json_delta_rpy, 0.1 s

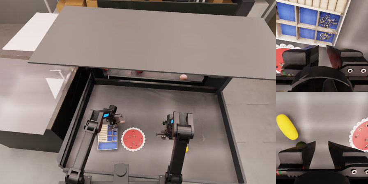R 298 -289 194, -2 0 -100, 1 100 0, 29. L 454 108 55, 2 -16 -99, 97 25 -2, 24. Camera -93 -47 1344, 57 -2 -82, -1 -100 2

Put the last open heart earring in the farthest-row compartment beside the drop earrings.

{"right": {"grip": 0.36}, "left": {"position": {"x": -17.7, "y": -24.2, "z": 0.4}, "rotation": {"roll": -1.5, "pitch": 0.7, "yaw": -4.1}, "grip": 0.35}}
